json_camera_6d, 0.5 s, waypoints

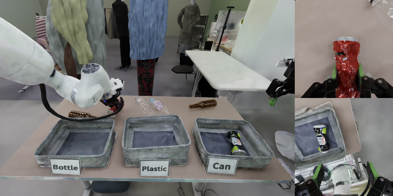R 521 33 520, 4 84 54, 96 11 -24, 87. L -186 62 821, 9 52 85, 96 17 -21, 41. Camera 572, 3 -83 -56
{"right": {"position": [0.521, 0.033, 0.520], "rotation": [0.263, -0.535, 0.803, 0.964, 0.112, -0.240], "gripper": 0.087}, "left": {"position": [-0.186, 0.062, 0.821], "rotation": [0.258, -0.836, 0.485, 0.962, 0.174, -0.212], "gripper": 0.041}}

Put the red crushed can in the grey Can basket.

{"right": {"position": [0.521, 0.033, 0.520], "rotation": [0.263, -0.534, 0.804, 0.964, 0.112, -0.241], "gripper": 0.086}, "left": {"position": [-0.181, -0.010, 0.782], "rotation": [0.259, -0.833, 0.489, 0.961, 0.173, -0.214], "gripper": 0.001}}
